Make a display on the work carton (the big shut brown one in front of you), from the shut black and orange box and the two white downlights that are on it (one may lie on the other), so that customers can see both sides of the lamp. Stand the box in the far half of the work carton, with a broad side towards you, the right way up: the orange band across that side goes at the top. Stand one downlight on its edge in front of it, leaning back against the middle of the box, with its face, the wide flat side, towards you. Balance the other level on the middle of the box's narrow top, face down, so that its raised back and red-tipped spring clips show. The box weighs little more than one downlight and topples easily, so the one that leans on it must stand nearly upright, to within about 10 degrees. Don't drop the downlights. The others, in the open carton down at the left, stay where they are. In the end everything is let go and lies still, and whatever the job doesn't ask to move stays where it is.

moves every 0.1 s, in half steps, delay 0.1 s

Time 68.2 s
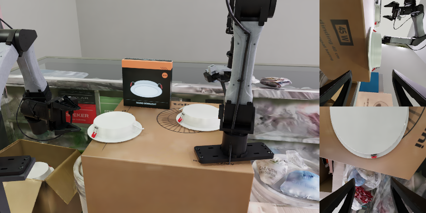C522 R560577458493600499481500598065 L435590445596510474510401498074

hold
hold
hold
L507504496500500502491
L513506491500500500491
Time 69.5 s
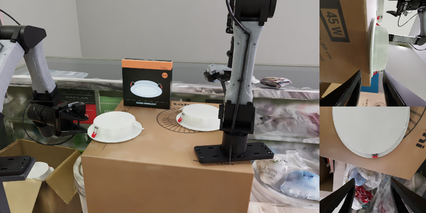C522 R560576458493600498480501598065 L443592438595512471512401499041

L525504508503492497500
L523504506503492497500
L519502507503494497500
L518500509503494497500
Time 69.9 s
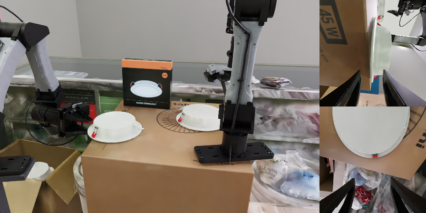C522 R560576458493600498480501598065 L446593437595512471513401499041

L518502509503494495500
L515500508503494495500
L510498509503494495500
L508498510503494495500
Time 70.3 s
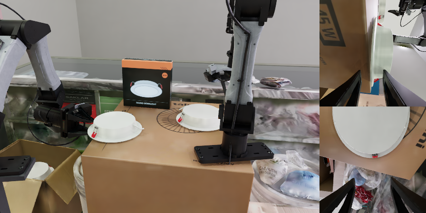C522 R560576458493600498480501598065 L448593437595513472513401499041

L506496510503494495500
L506496508503494495500
L504496507503496495500
L504496507503496495500
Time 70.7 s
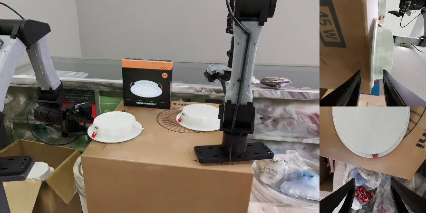C522 R560576458493600498480501598065 L448593437595513472513401499041

L504496507503496495500
L504496507503496495500
L504496507503496495500
L504498507503496495500
L504498507503496495500
L504496507503496495500
L504496507503496495460
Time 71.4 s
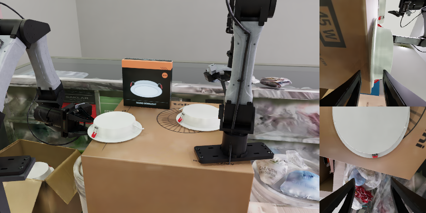C522 R560576458493600498480501598065 L448593437595513472513401499041

L504496507503496495460
L504498507503496495481
L505502505503496497495
L505502505503496497495
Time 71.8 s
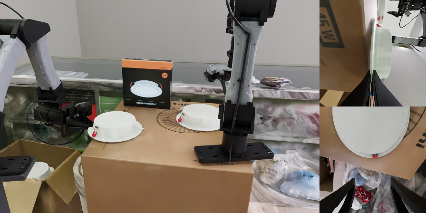C522 R560576458493600498480501598065 L448593438596512473512401499005

L503502505503498497495
L502502507
L502502507
L502498507501496496495
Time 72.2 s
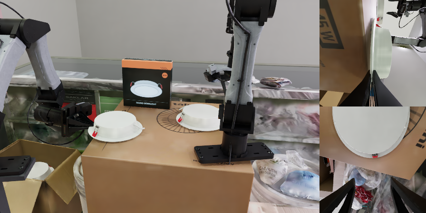C522 R560576458493600498480501598065 L448592438596512473512401499005

L503492505
L504476509500494494495
L507458514498490491495
L507432514500490494495
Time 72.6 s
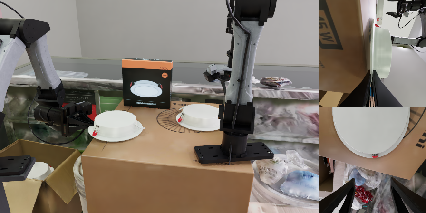C522 R560576458493600498480501598065 L449591438596511474511401499005

L507412514501490496496
L508398510503494503496
L508394508502496509496
L512402511486494515496
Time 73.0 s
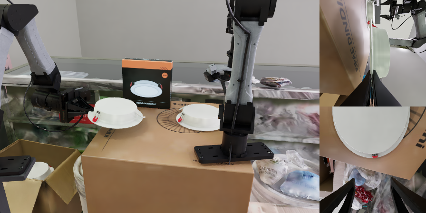C522 R560576458493600498480501598065 L449575439596514477513401494004

L515412514470492519496
L519422521449486520496
L523422531437482521496
L526418542431478519496
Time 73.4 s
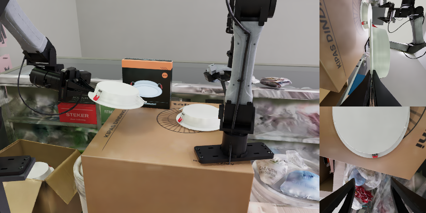C522 R560576458493600498480501598065 L451562440595522478525404512004

L527412546429476519496
L529414547429476519496
L531420547429476521496
L534438552429474521496
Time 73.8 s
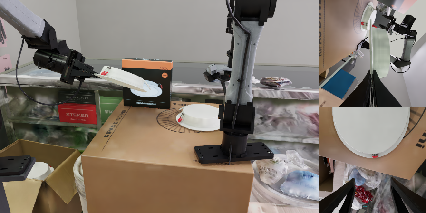C522 R560576458493600498480501598065 L455551446594526480533418546004

L536456555429472521496
L536474559428472523496
L539484566429472521496
L541492573429472521496
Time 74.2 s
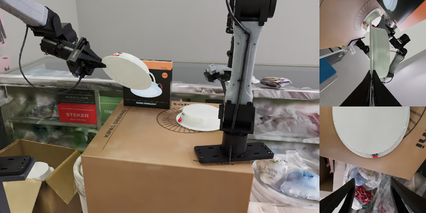C522 R560576458493600498480501598065 L460545453593532482534444575004

L540502570426470522496
L540502568426470522496
L541500566429470521496
L540506560440476516496
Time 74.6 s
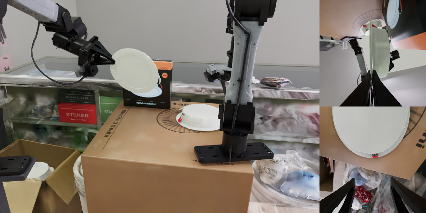C522 R560576458493600498480501598065 L465546463591538482527478594004

L538514553449480512496
L534526544467488508496
L533532540481492503496
L526532534492496498496
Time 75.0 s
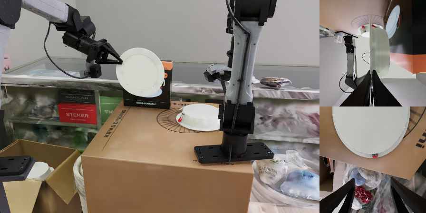C522 R560576458493600498480501598065 L469549468589541481521500598004

L524532529
L518532527501498494496
L514536524
L510544519500498500496
